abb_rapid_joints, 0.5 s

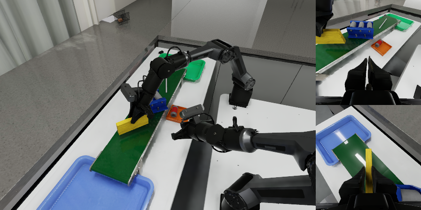R joints 46 128 -118 1 49 -1, 403 135 155, 38 43 -82, 74 -67 -1, 17. L joints -36 62 -17 49 -13 -43, 212 96 138, 57 -60 -56, -73 -69 -1, 0. Camera 152 588 683, 23 -70 -67, -95 -31 0
T_ROB_R: MoveAbsJ [46.1,128.0,-118.4,0.8,49.4,-1.2], vmax, fine, tool0;
T_ROB_R: g_MoveTo 16.8;
T_ROB_L: MoveAbsJ [-36.3,62.3,-17.1,49.2,-13.2,-42.8], vmax, fine, tool0;
T_ROB_L: g_MoveTo 0.0;

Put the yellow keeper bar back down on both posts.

T_ROB_R: MoveAbsJ [46.1,127.2,-117.8,0.8,48.9,-1.1], vmax, fine, tool0;
T_ROB_R: g_MoveTo 0.0;
